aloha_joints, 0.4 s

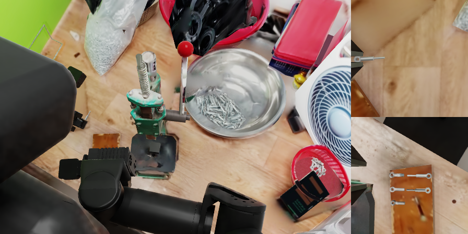R joints -34 -16 105 -109 56 75 77, 205 22 72, 11 1 -99, 87 48 10, 27. L joints 15 33 -10 -112 71 64 43, 293 238 45, 29 -7 -95, -4 -100 6, 9. Camera 58 -206 947, 38 20 -90, 46 -89 0
[0.253, 0.575, -0.177, -1.963, 1.236, 1.117, 0.752, 0.08, -0.600, -0.277, 1.827, -1.910, 0.978, 1.311, 1.350, 0.25]

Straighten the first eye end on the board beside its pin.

[0.519, 0.714, -0.281, -2.137, 0.934, 0.801, 0.521, 0.00, -0.577, -0.461, 1.859, -2.095, 1.024, 1.323, 1.345, 0.41]
